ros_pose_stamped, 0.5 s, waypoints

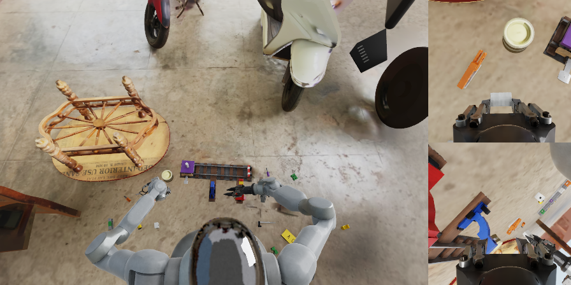R 422 -49 159, 5 87 -48, -69 38 61, 50. L 413 345 133, 16 8 -98, 44 -90 0, 34. Camera 46 17 1541, 47 1 -88, 0 -100 -1
right_pose: {position: {x: 0.4216, y: -0.0491, z: 0.1594}, orientation: {x: -0.310, y: 0.804, z: 0.463, w: 0.209}}
right_gripper: {position: 0.0502}
left_pose: {position: {x: 0.4133, y: 0.3454, z: 0.1326}, orientation: {x: -0.970, y: -0.227, z: -0.086, w: 0.021}}
left_gripper: {position: 0.0339}

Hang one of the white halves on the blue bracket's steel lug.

right_pose: {position: {x: 0.4105, y: -0.0619, z: 0.1568}, orientation: {x: -0.041, y: 0.816, z: 0.557, w: 0.151}}
right_gripper: {position: 0.0503}
left_pose: {position: {x: 0.5074, y: 0.1750, z: 0.1482}, orientation: {x: -0.995, y: -0.055, z: -0.082, w: -0.017}}
left_gripper: {position: 0.0000}
